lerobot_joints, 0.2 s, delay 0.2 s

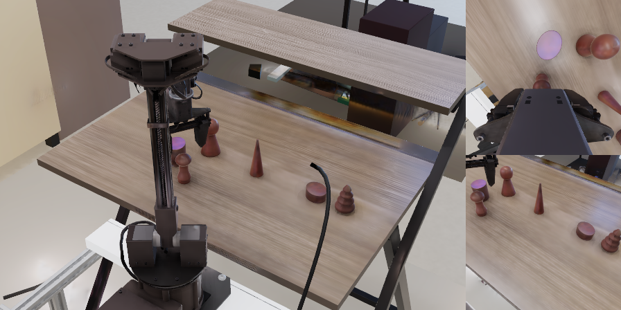R joints 33 -2 29 2 61 -27, 229 145 83, 0 1 -100, 85 -52 -1, 49. Camera -452 -395 680, 68 44 -59, 54 -84 0
{"j1.pos": 33.2, "j2.pos": -1.5, "j3.pos": 29.4, "j4.pos": 1.6, "j5.pos": 60.7, "j6.pos": -26.5, "grip.pos": 98}

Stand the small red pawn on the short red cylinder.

{"j1.pos": 33.9, "j2.pos": -0.3, "j3.pos": 29.8, "j4.pos": 1.1, "j5.pos": 59.5, "j6.pos": -25.4, "grip.pos": 100}
